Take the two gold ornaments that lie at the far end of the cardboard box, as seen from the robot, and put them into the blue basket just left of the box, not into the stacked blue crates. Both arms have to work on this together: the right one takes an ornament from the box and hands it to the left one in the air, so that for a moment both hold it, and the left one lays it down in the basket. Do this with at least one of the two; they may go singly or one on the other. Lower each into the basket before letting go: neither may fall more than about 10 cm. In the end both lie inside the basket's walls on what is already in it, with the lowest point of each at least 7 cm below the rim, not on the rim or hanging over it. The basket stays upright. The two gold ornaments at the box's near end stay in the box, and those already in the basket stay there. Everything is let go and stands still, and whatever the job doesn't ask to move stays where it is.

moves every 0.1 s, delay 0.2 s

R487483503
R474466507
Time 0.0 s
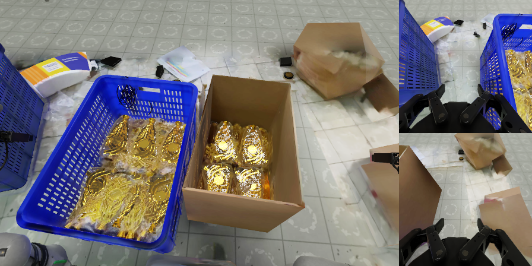C556 R650660332505588547600498493089e588601196 L348662352505588548600499491089e356612200

R465464507
R468476506
R469490506
R465492507
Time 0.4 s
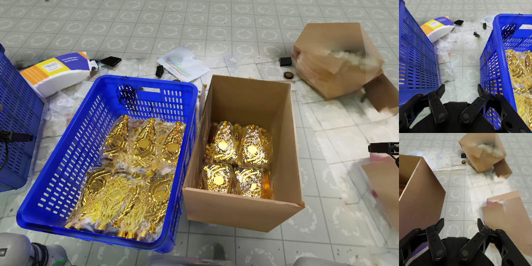C556 R639649335505588547600498493089e587602194 L348662352505588548600499491089e356612200

R464496506
R465499506500500499500
R464501506
R464500506
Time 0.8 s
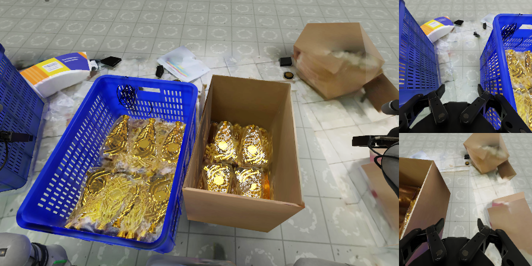C556 R625646338505588547600498493089e586603193 L348662352505588548600499491089e356612200

R464500506
R465500507
R464500507500500499500
R464501507
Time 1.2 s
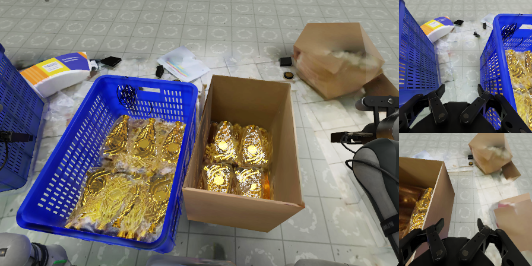C556 R611646341506588547600497493089e585604193 L348662352505588548600499491089e356612200

R464500507
R464500508
R465499508
R464500508500500499500
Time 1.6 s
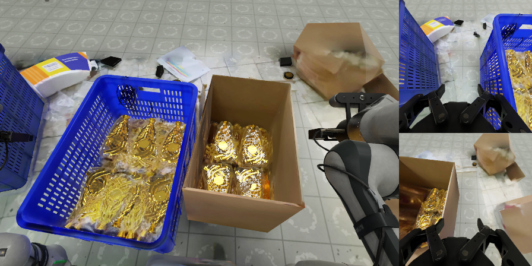C556 R596646344506588547600496493089e584603194 L348662352505588548600499491089e356612200

R464500507
R464500507
R465500508
R465501508499500499500
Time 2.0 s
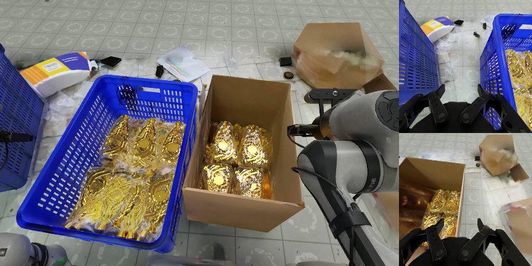C556 R582647347507588547600495493089e583601197 L348662352505588548600499491089e356612200

R464503509
R464504510
R467507512
R468511514
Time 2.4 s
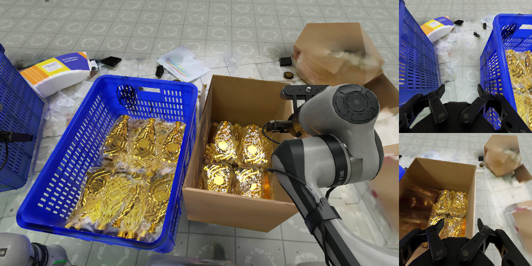C556 R567648351508588546600494494089e582597202 L348662352505588548600499491089e356612200

R471516516500501499500
R474518518
R481522519498501499500
R485524520497502500500
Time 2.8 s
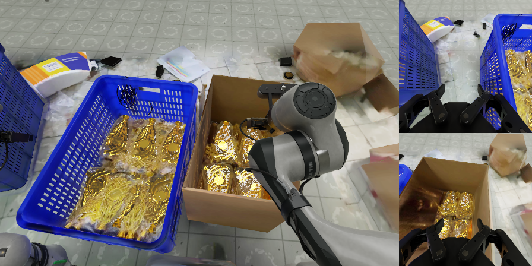C556 R555654357509589546600493493089e579593211 L348662352505588548600499491089e356612200

R490527521496502500500
R492528522497502500500
R497529521497502500500
R500529521497502500500
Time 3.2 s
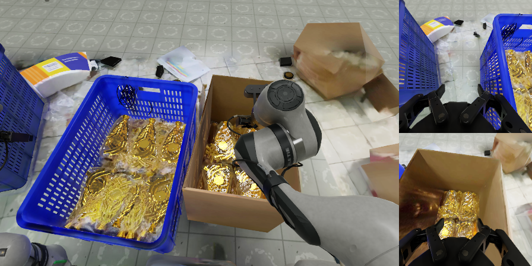C556 R551665365510591540599494491089e577588224 L348662352505588548600499491089e356612200

R503530520497501500500
R504530519498501500500
R504530519498502500500
R504529519498502500500
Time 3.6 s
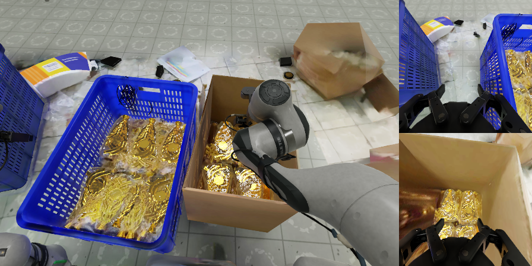C556 R553678373510593536599494489089e578586238 L348662352505588548600499491089e356612200

R504529520497501500500
R505530520497501500500
R504530520
R504530520498501500500
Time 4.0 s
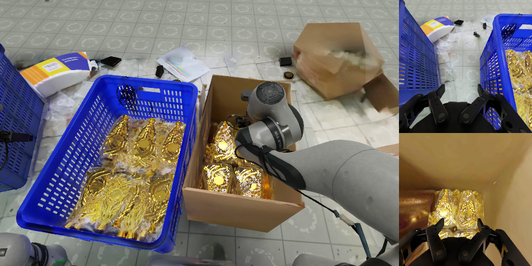C556 R555690380510594532599494487089e581585253 L348662352505588548600499491089e356612200

R504528518498502500500
R503524516498502500500
R502517513
R502514510499500500500
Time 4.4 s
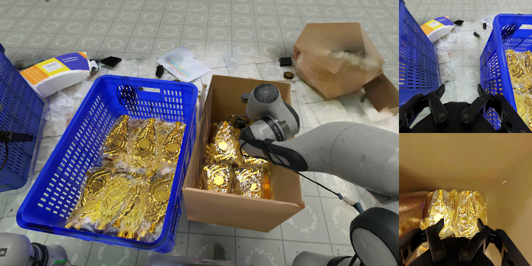C556 R557702387511595529599493485089e586587267 L348662352505588548600499491089e356612200

R502512509
R501511508499500500500
R501509506
R499507504499501500500
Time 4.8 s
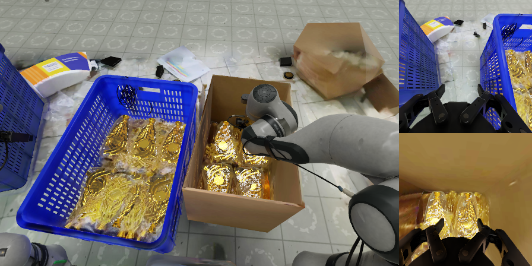C556 R558707390511596527599493485089e589589274 L348662352505588548600499491089e356612200

R500506504
R500506505
R501506505
R501506504
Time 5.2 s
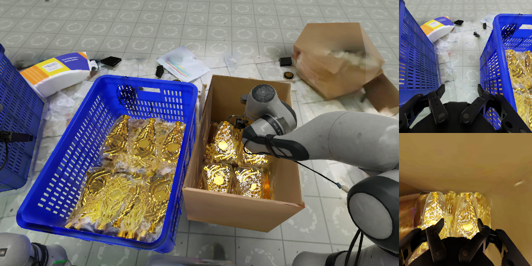C556 R559710392511596526599493484089e590590277 L348662352505588548600499491089e356612200

R499503503
R499501502
hold
hold
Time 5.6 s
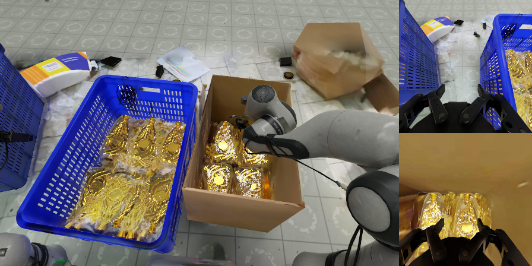C556 R559711393511596526599493484089e591591279 L348662352505588548600499491089e356612200

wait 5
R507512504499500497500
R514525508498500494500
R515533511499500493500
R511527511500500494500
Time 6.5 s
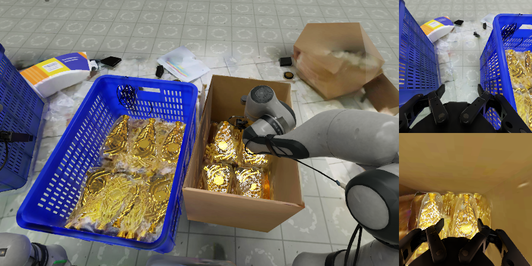C556 R562716393515596524598489484089e591593282 L348662352505588548600499491089e356612200

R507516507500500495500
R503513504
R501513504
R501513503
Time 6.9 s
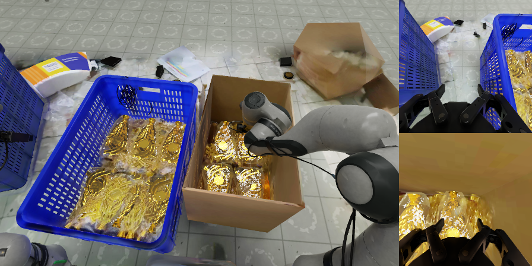C556 R565725396521595524597482485089e592597290 L348662352505588548600499491089e356612200

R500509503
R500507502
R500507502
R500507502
